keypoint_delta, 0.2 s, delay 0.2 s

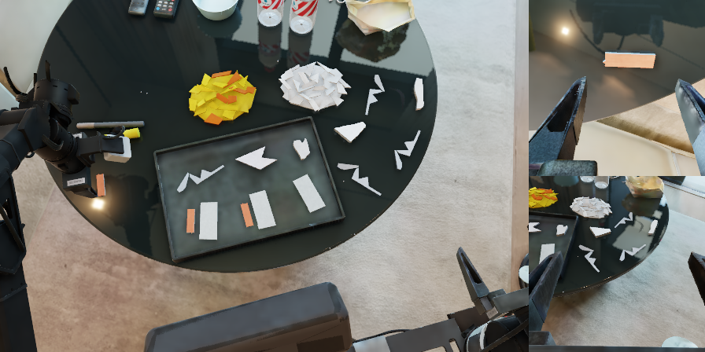R 322 560 109, -26 21 94, 95 -9 29, 100. L -341 763 286, 1 100 0, 21 0 -98, 70. Camera 819, 0 94 35, 100 0 0

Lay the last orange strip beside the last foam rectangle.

L499510499500499496499500505
